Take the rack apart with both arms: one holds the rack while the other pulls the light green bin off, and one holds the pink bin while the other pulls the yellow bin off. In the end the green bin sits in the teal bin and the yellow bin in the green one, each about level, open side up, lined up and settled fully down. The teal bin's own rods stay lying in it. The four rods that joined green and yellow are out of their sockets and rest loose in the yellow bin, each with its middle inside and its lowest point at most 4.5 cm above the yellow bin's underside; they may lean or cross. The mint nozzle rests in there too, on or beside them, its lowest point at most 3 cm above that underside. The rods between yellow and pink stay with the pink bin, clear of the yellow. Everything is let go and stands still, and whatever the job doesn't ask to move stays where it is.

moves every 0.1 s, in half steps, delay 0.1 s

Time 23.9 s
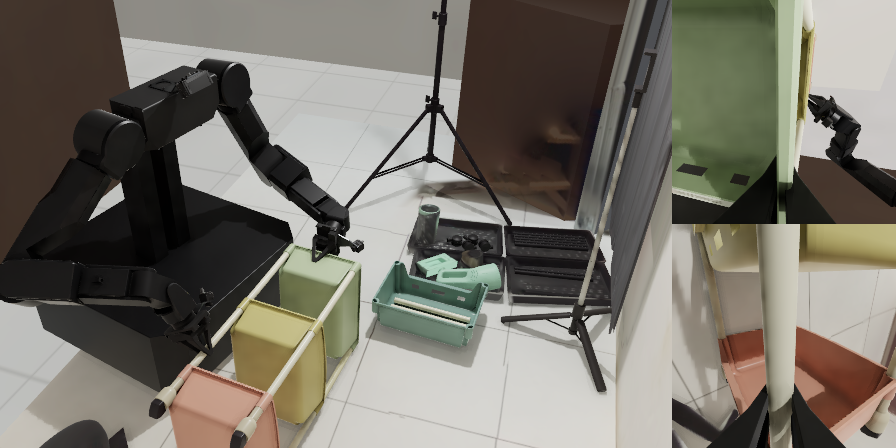C534 R429778524549585480577447465014e333719521 L488775608459516410494401485002e459749710

R487510494 L518504536
R485510491 L520506537
R485510491 L524504539
R483510487 L524506542502498499499e516480530
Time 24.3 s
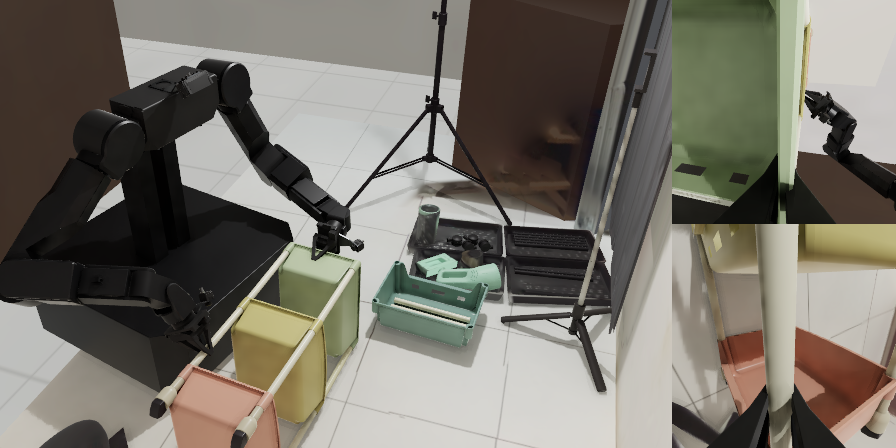C534 R430778524550585481577447465014e333719521 L488775609458514411494401487002e459748710

R483510487 L526506545e520476532
R483510487 L520510540506502499499
R483510487 L515506524508504497499
R483510487 L514508519510504496499
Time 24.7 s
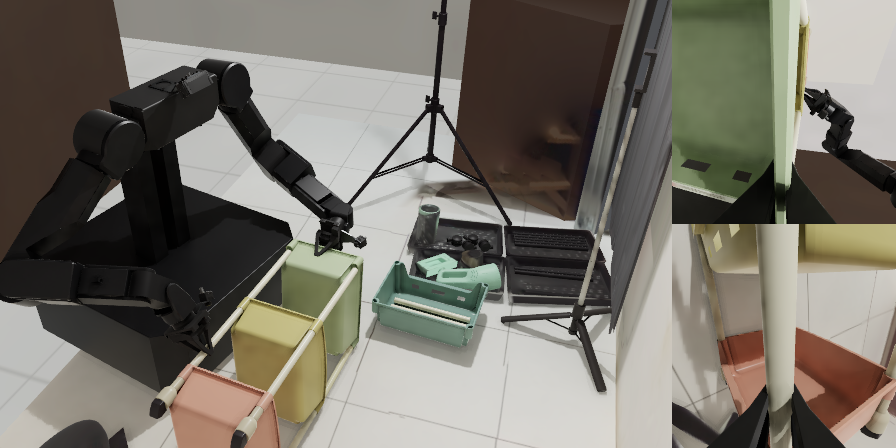C534 R430778524550585481577447465014e333719521 L490774613457513411494401488002e462746713

R485510488 L514506519511506495499
R485510488 L514506519510506496499
R486510490 L513506518507498496499
R486510490 L511506514507488496499e506484525
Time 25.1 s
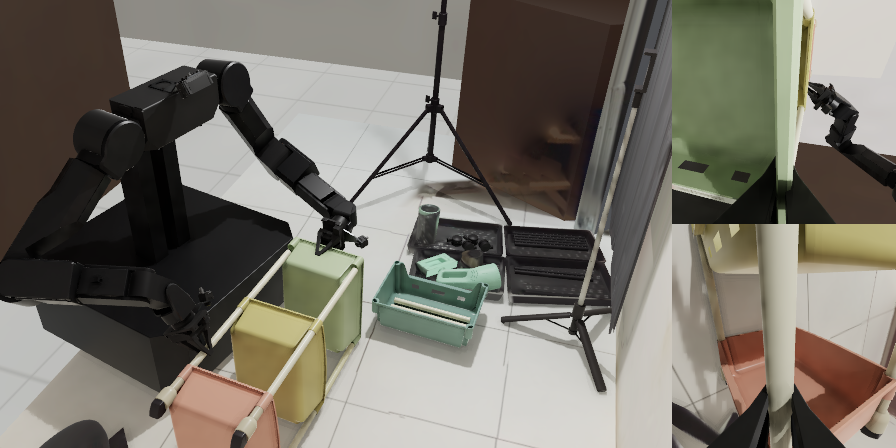C534 R429778524550585481577447465014e333718521 L491774614454518413492402484002e464744714

R486510490 L507506515506488499499e500486526
R486510490 L497502521503494498499
R486510490 L498500513
R489508490 L498500513
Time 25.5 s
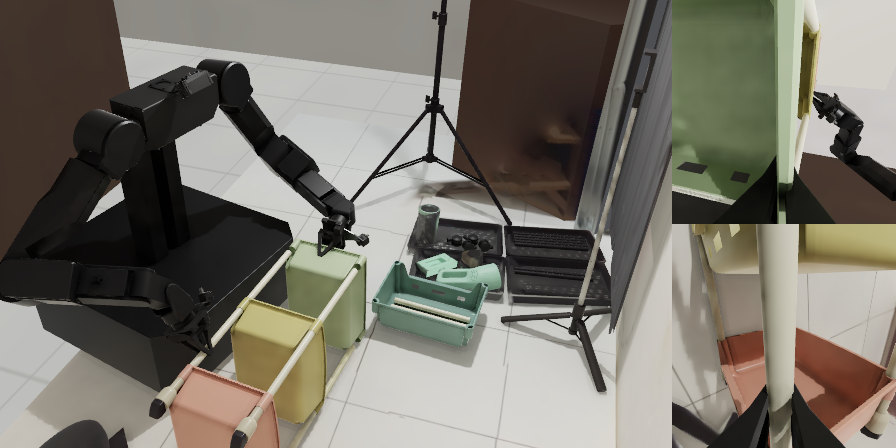C534 R430778524550585481577447465014e333718521 L492775614459520411492402481002e464743715

R489508490 L503502512
R489508490 L504502514
R489508490 L504502514
R489508490 L502500511
R489508490 L502502508
